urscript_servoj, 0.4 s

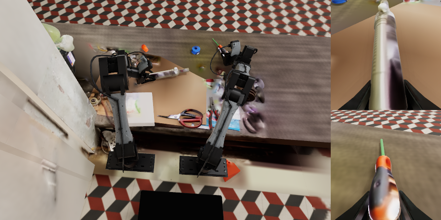R joints -22 163 132 1 -40 -20, 678 -317 19, 85 35 -39, 37 -93 -1, 35. L joints 12 137 95 -42 61 83, 472 107 21, 22 -85 -48, -97 -26 2, 38. Camera -187 8 839, 48 2 -88, 6 -100 1
servoj([-0.3842, 2.8391, 2.2974, 0.0162, -0.6953, -0.3410]) # right
rq_move(164) # right
servoj([0.2038, 2.3967, 1.6615, -0.7362, 1.0610, 1.4400]) # left
rq_move(157) # left

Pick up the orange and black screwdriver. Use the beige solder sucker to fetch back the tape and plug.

servoj([-0.3855, 2.8173, 2.2868, 0.0045, -0.6964, -0.3418]) # right
rq_move(46) # right
servoj([0.2083, 2.3892, 1.6728, -0.7597, 1.0615, 1.4487]) # left
rq_move(72) # left
